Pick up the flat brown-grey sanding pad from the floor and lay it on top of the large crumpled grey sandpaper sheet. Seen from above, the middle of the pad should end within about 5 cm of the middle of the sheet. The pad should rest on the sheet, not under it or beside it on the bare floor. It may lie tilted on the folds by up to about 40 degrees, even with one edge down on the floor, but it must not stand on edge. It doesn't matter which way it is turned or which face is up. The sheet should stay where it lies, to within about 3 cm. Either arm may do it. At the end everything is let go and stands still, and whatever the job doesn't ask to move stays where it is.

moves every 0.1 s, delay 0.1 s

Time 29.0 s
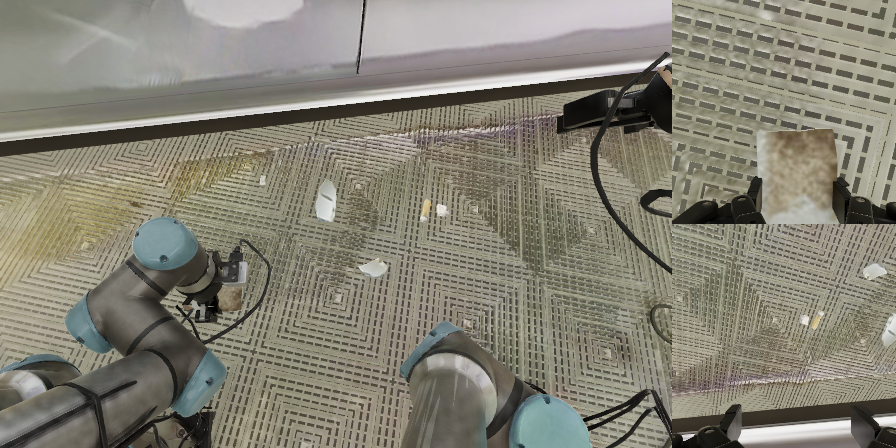C564 R589594337497589546400499495088 L446699305500600500502500400057

L497464501500504500490
L495448501500508499490
L479436501500515499490
L463429501500520499490
L442437498500523500490
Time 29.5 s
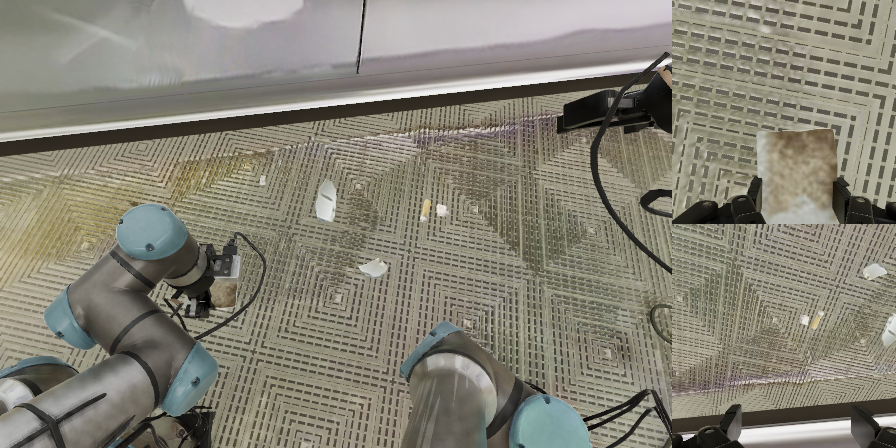C564 R589594337497589546400499495088 L444688305500600500496500400057

L425447495500525500490
L413463490500526500490
L405475485500527500490
L403488478500527500490
L402497473500527500490
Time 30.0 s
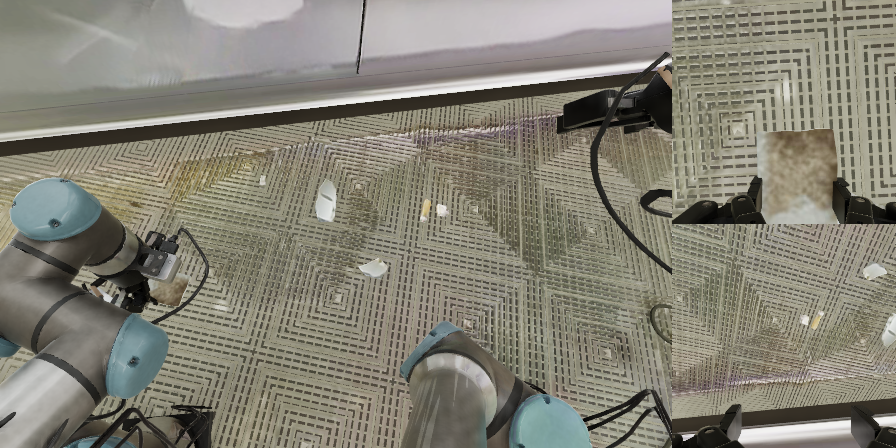C564 R589594337497589546400499495088 L419673303500600500468500405057

L411507470500525500490
L420514469500523500490
L439519473500519500490
L456522479499515500490
L473517486499510500490
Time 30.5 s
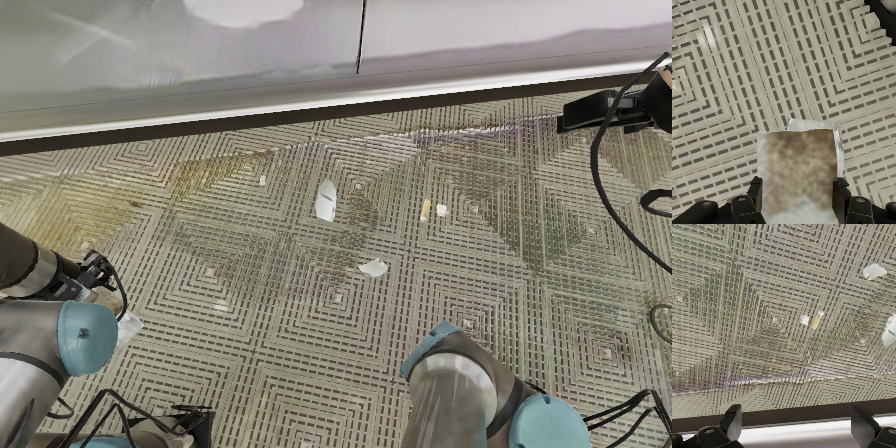C564 R589594337497589546400499495088 L396675296500600500447500415057

L484512492500506499490
L492507495500503499490
L496504498
L498502499
hold
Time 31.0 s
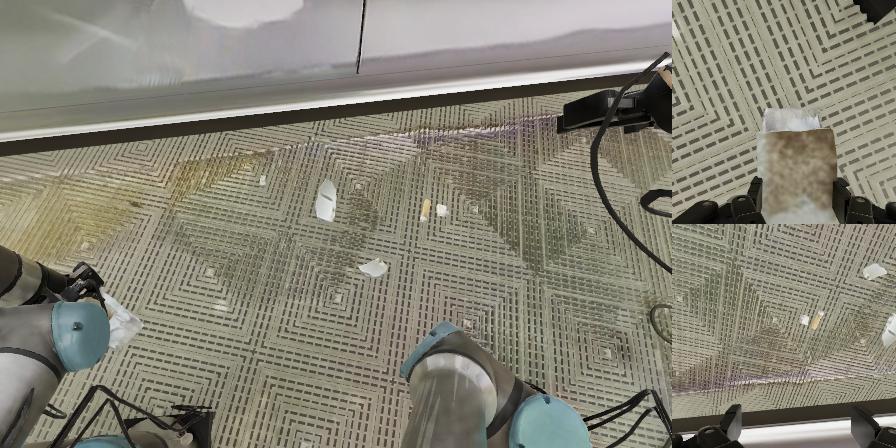C564 R589594337497589546400499495088 L391679293500600500442500419057

hold
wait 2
L499507500
L498514500
L498522500
L498528500
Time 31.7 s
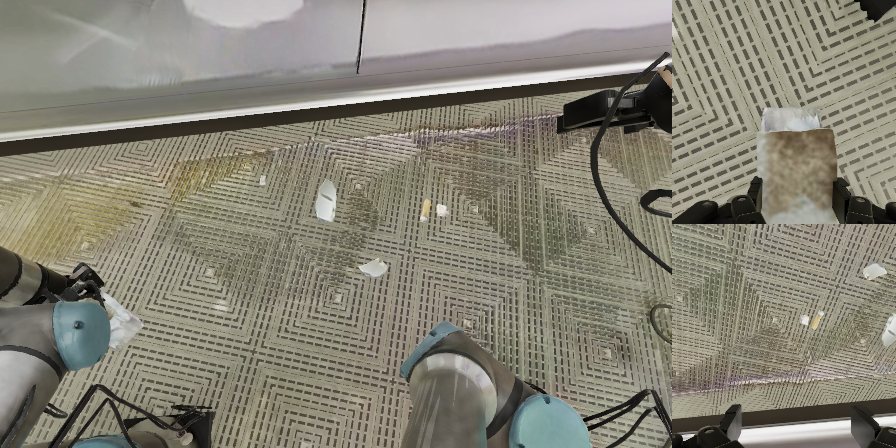C564 R589594337497589546400499495088 L391680293501600500442500419057

L499529500
L499527500
L500522500
L500517500
L500511500
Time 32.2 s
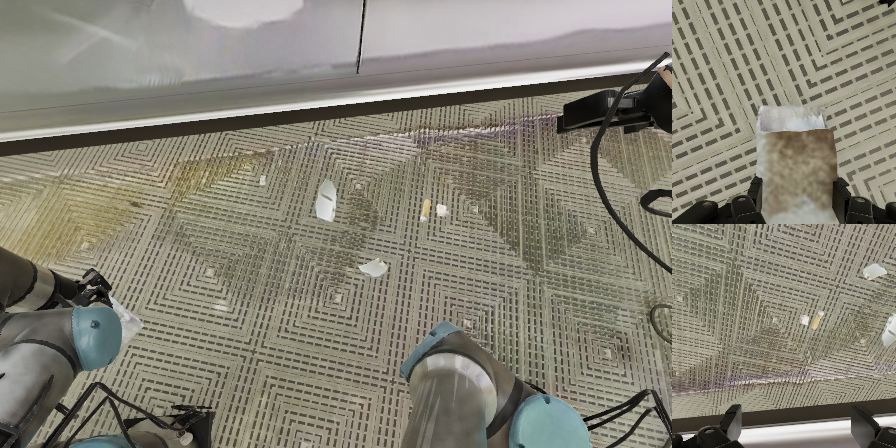C564 R589594337497589546400499495088 L390688293501600500442500419057

L500506500
L500503500
hold
hold
hold
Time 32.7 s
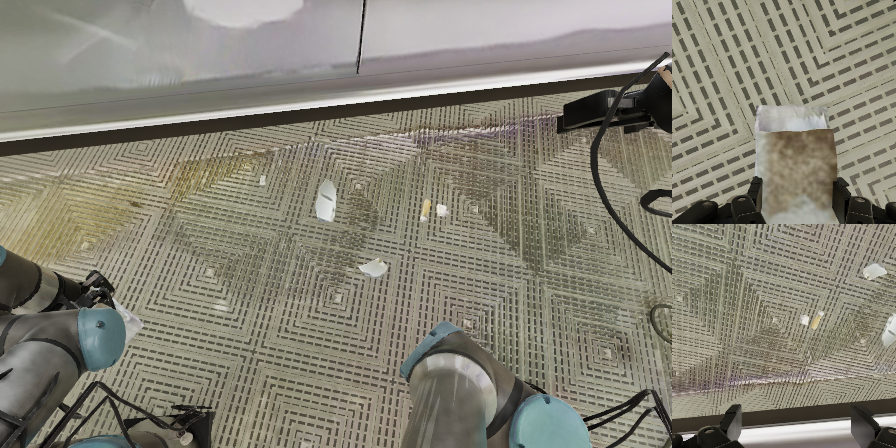C564 R589594337497589546400499495088 L390690293501600500442500419057

L500500500500500501530
L500500500500500501530
L500499500500500501530
L500497500500501500530
L501488500500501500529
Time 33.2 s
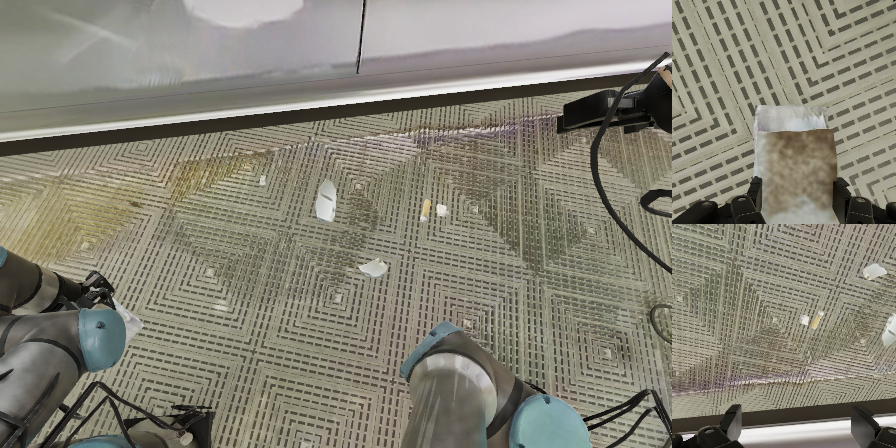C564 R589594337497589546400499495088 L390690293500600500442500419065

L501478500500501500514
L501461501
L501447501
L501442501
L501440501
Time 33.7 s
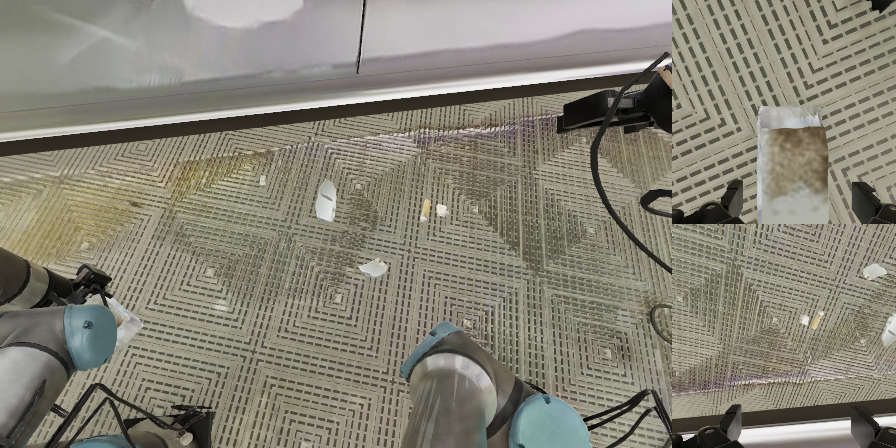C564 R589594337497589546400499495088 L390681293500600499441500419087

L501450501
L501461501
L501474501
L501484501
L501491501
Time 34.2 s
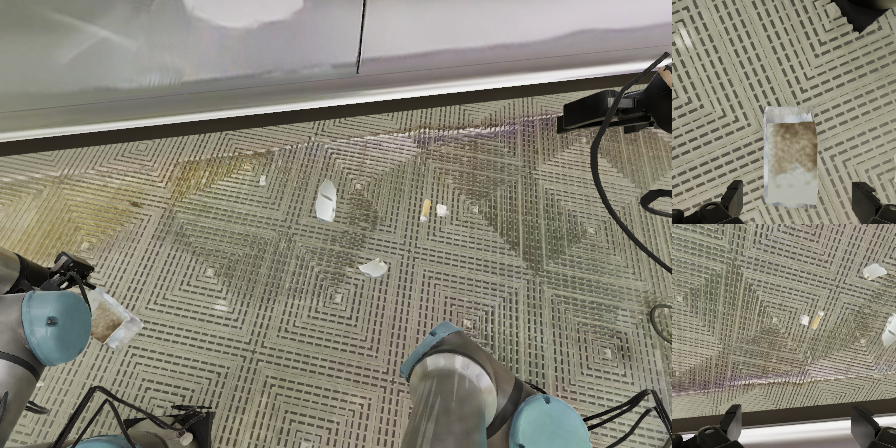C564 R589594337497589546400499495088 L390669293500600499441500419087

L501495501
L501497501
hold
hold
hold
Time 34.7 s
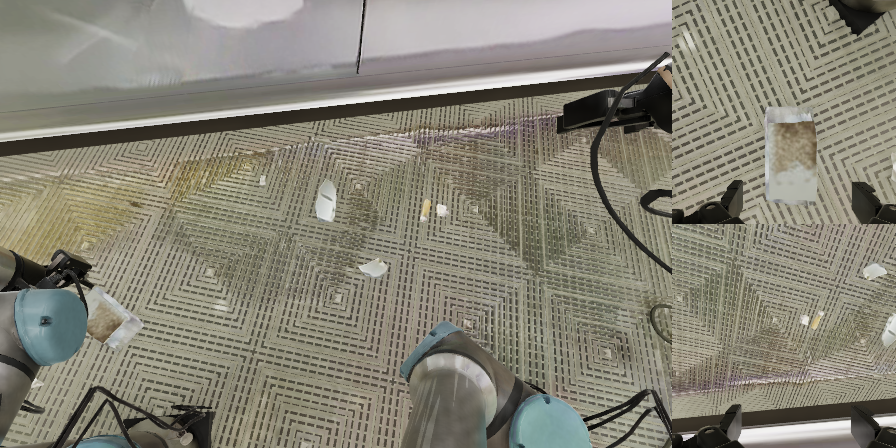C564 R589594337497589546400499495088 L390667293500600500441500419087

hold
hold
hold
hold
hold
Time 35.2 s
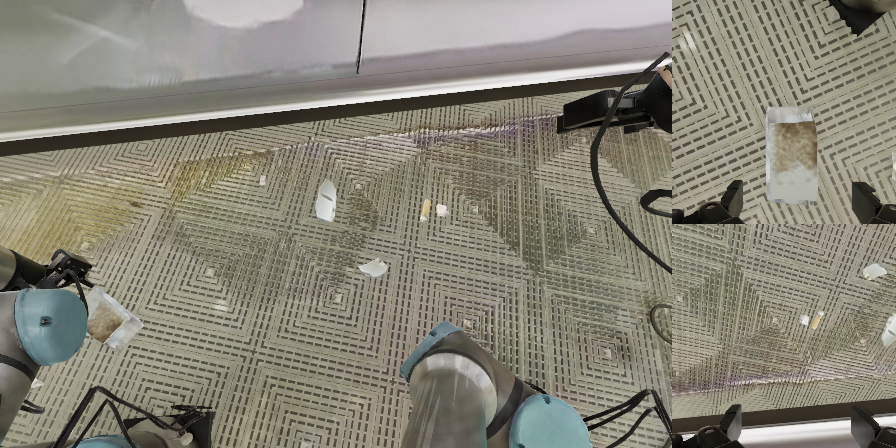C564 R589594337497589546400499495088 L390667293500600500441500419087

hold
hold
hold
hold
hold
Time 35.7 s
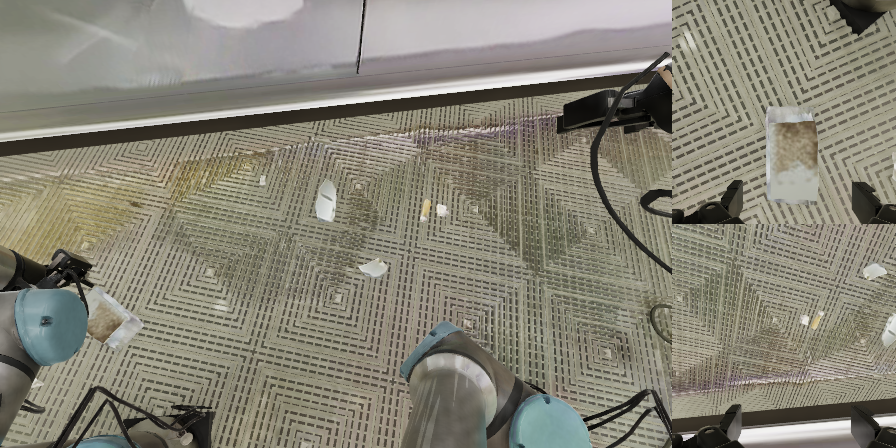C564 R589594337497589546400499495088 L390667293500600500441500419087

hold
hold
